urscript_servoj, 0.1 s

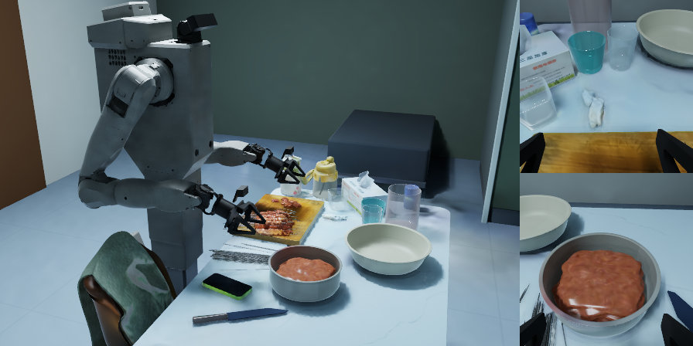R joints 31 -4 -4 126 -4 -26 0, 450 -255 190, 94 -1 -34, -1 -100 1, 89. L joints -31 5 4 -125 4 27 1, 443 261 173, 92 0 -39, 0 -100 -2, 89. Camera 976 -1648 915, -33 88 -34, 94 35 0
servoj([0.5372, -0.0681, -0.0673, 2.2033, -0.0728, -0.4463, 0.0013]) # right
rq_move(3) # right
servoj([-0.5393, 0.0809, 0.0658, -2.1853, 0.0677, 0.4751, 0.0224]) # left
rq_move(2) # left

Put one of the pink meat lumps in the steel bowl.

servoj([0.5493, -0.0716, -0.0815, 2.2073, -0.0806, -0.4398, 0.0127]) # right
servoj([-0.5428, 0.1117, 0.0656, -2.1892, 0.0666, 0.4815, 0.0536]) # left
rq_move(16) # left
